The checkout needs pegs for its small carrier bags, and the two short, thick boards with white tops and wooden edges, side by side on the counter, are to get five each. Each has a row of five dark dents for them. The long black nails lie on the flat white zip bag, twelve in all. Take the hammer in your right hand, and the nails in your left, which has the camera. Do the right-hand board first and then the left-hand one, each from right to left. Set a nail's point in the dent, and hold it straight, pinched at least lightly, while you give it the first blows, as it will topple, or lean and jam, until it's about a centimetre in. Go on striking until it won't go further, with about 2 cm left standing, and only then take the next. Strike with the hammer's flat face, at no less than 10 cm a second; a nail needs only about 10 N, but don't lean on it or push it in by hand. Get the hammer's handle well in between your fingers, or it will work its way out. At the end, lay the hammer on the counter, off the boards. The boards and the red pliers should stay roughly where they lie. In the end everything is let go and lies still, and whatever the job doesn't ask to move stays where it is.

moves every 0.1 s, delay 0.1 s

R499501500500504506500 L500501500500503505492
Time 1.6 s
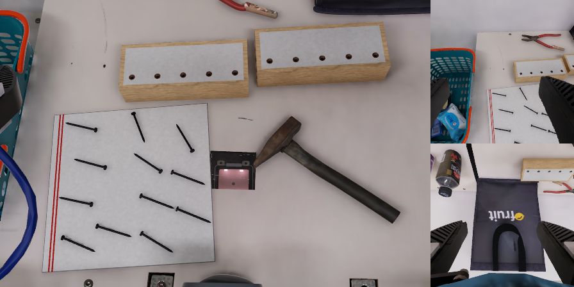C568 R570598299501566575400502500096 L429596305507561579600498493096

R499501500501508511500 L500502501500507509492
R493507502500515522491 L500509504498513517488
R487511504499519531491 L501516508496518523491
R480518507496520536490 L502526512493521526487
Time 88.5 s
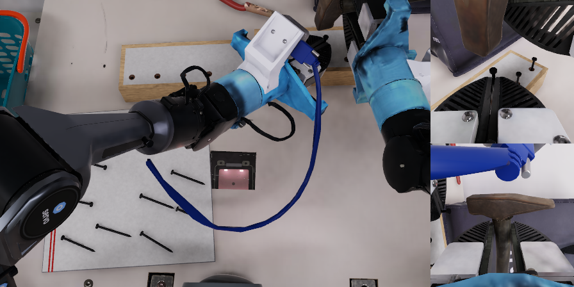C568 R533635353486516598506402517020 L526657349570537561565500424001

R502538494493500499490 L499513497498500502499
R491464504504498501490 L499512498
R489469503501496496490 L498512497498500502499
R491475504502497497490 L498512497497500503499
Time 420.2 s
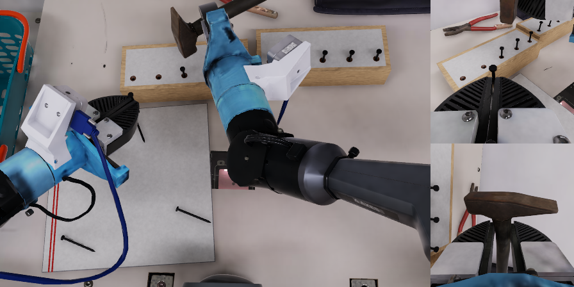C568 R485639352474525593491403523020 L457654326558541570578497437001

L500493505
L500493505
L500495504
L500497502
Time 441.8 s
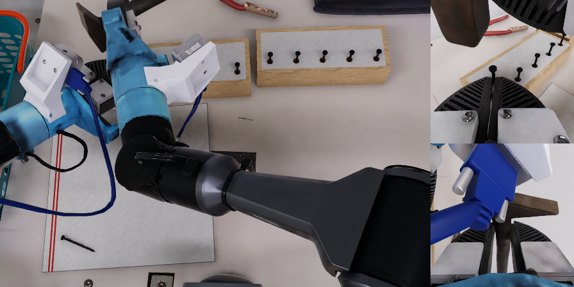C568 R458631350476518595492402517020 L453658343561540568574500433001

L500501499
R509548497494502496490
R518597494487504492490
R508542497494502497490
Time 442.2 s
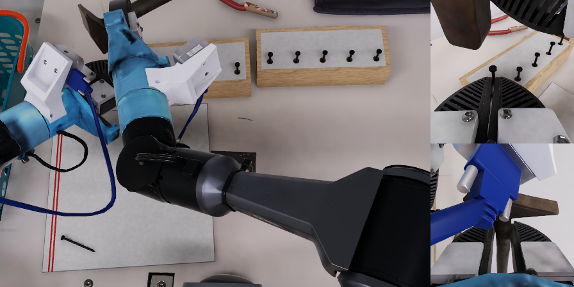C568 R459635350477520595492402518020 L454658343561540568574501433001

R493469501504498502490
R490452502507496501490 L501497500
R492462501505497502490 L501497499
R505530496496500498490 L500500499
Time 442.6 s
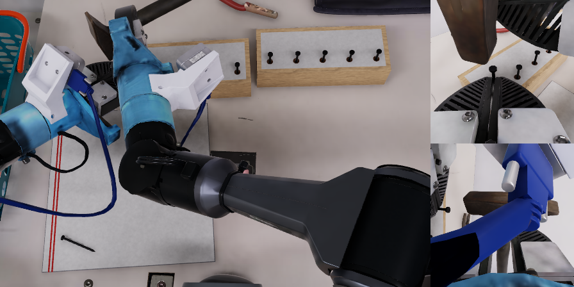C568 R459634350478519596492402518020 L454659342561541568574500433001

R516596493487503492490 L500502499
R506546496494501496490
R492472501503498501490
R490452502506497501490 L501498500
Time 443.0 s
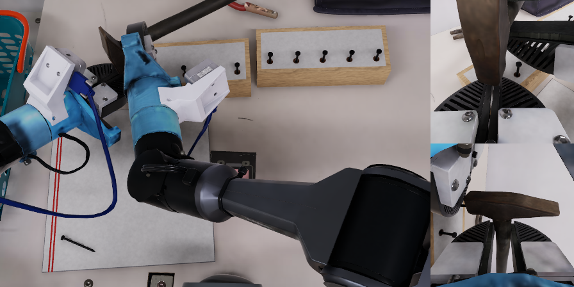C568 R461645349480524595492403523020 L454660342561541567574500433001

R492462501505497502490
R506530496496500498490 L501500500
R516597492487503492490 L501503500
R506546496493501496490 L501503500
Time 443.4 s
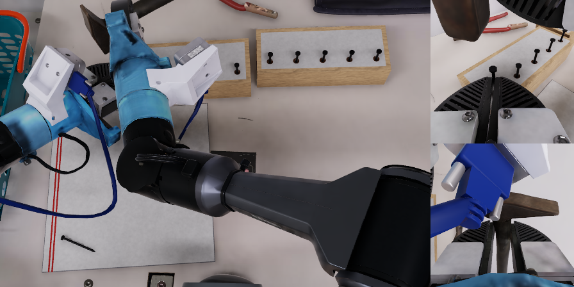C568 R459636350478520595492402518020 L454660342561540568574500433001

R492472501503497501490 L500502500
R490452502506496501490 L501498501
R492462501505497502490
R505531496496501498490 L501501501
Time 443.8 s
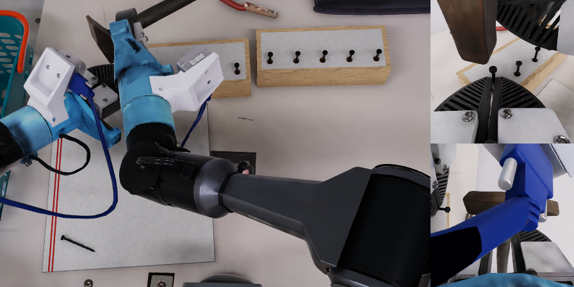C568 R459636350478520595492402519020 L454661342561541568574500433001

R516597493487503492490 L500503501
R506546496494501496490 L500502501
R492472500503497501490
R489452502506496501490 L501498501
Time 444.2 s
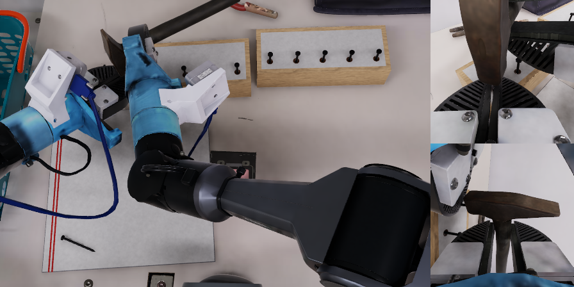C568 R461646349480525595491403523020 L454662342561541568574500433002

R492462501505497502490
R496482500502498502490
hold
R499505499
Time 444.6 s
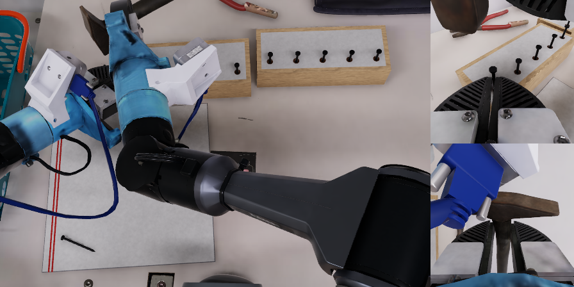C568 R458633350477519595493402518020 L454662342561541568574500433002

R499505499
R498505499
R498504499
R499502499
R499502499
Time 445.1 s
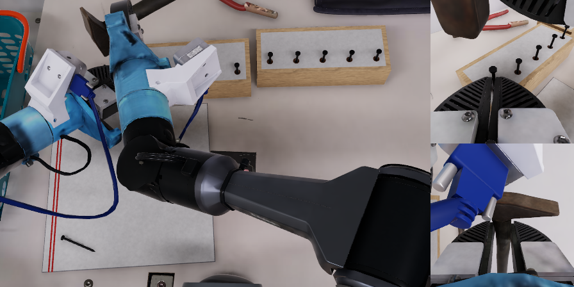C568 R458634350476520595492402518020 L454662342561541568574500433002

hold
hold
hold
L500500500501500500519
L500500500501500500519
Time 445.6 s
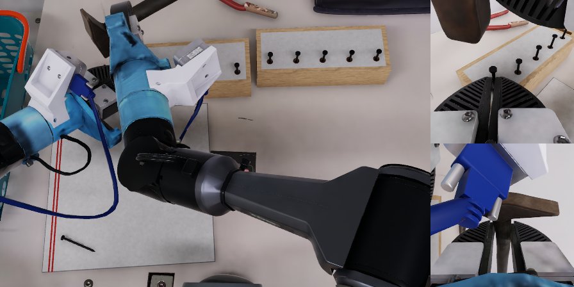C568 R458635350476520595492402518020 L454662342561541568574500433001

L500501500500500500513
L499504499
L499504498
L499504498
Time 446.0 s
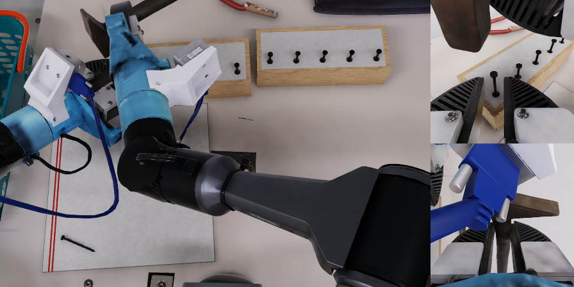C568 R458635350476520595492402518020 L454660343562538569574500433019

L499504499
R502498500501502499490 L493502493498500500500
R504496501501504499490 L487501487497499499500
R504496501501504499490 L475493479498497498507
R504496501501503499490 L466483474500496497507
R511541497495504496490 L466475475502497499507
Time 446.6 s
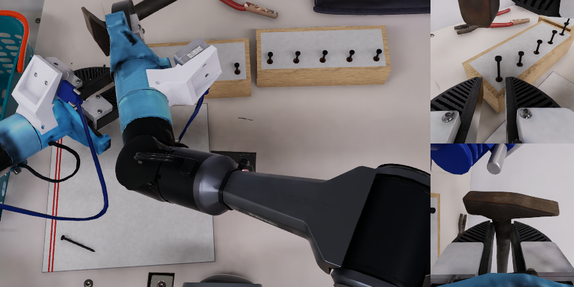C568 R459634351478520596491402518020 L448660339560540569575499434024

R518585494489505492490 L469474477502499500500
R508537497495503497490 L481481483501503501500
R495470502503500502490 L490488489500505500500
R492449503506499503490 L496492495500504500500
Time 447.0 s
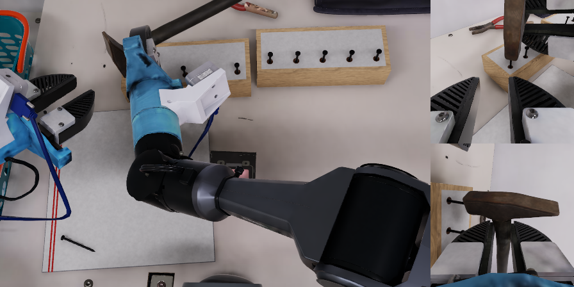C568 R461647350482526595489404524020 L438654333560540570576500435029

R494458502505499502490 L499493498
R507521497497502498490 L498495500
R516581493489504493490 L498494501
R507537497495502497490 L498494501
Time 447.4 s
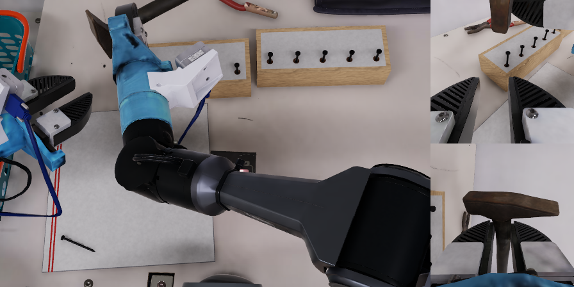C568 R460640351481522596490403521020 L438654332562540567574499432029

R495472502504499502490 L498495500
R492449503507498503490 L499496500
R494458502506499502490 L499497500
R506523497497502498490
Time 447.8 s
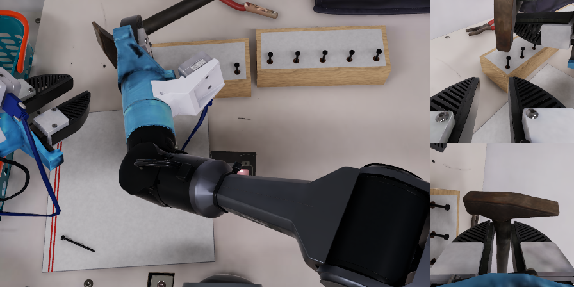C568 R459641351480523595490403521020 L438653332562540568574500433029

R517586492489504492490
R509540496494502496490
R496472501503499502490
R492454502506498501490
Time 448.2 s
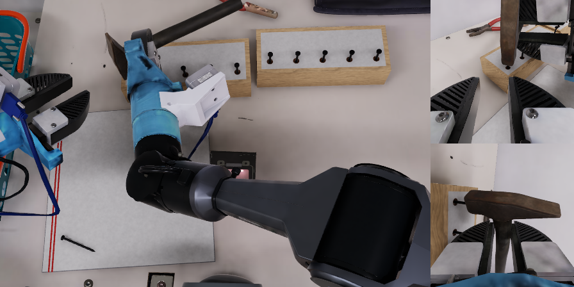C568 R461650350483527595489404525020 L438652332562539568574500433029

R494463502505499502490
R499479501503500502490
R501493500
R501496499
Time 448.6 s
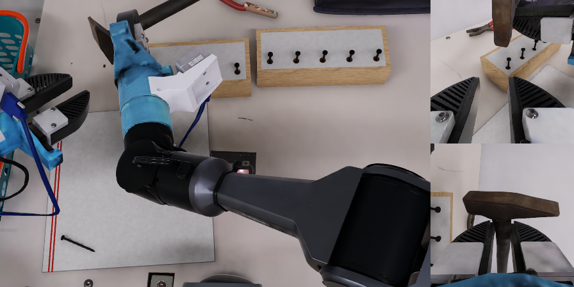C568 R459640351480522595490403521020 L438652332562539568574500433029

R501497499
R502497500
R502497500
R503492499500496499490
R505488497501492499490
R510486491499484497490
R517487487498479496490
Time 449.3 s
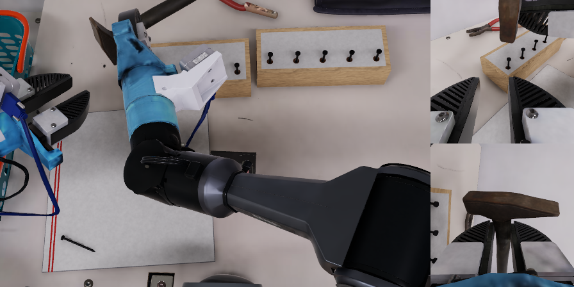C568 R460638349475522594487403520020 L438652332562539568574500433029

R527493481495477495490
R534498477492476494490
R542504471490477492490
R547509467488478490490
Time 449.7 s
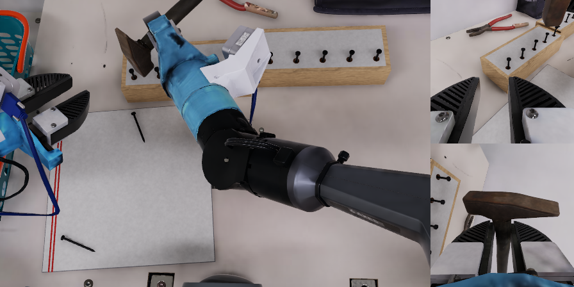C568 R470634343454530584476405520020 L438652332562539568574500433029

R552513463488481488490
R555517462487484487490
R557520462487488484490
R559522463487491482490
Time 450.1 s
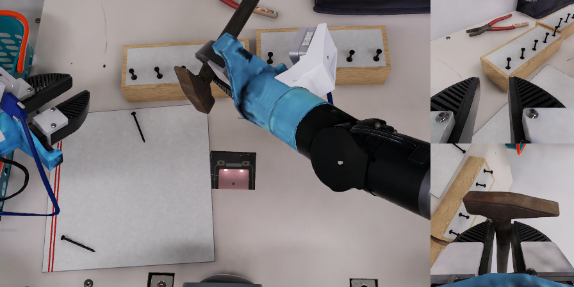C568 R488636330442547567458413524020 L438652332562539568574500433029

R558524464488494480490
R558525464489496478490
R557527466490498476490
R556529468490499475490
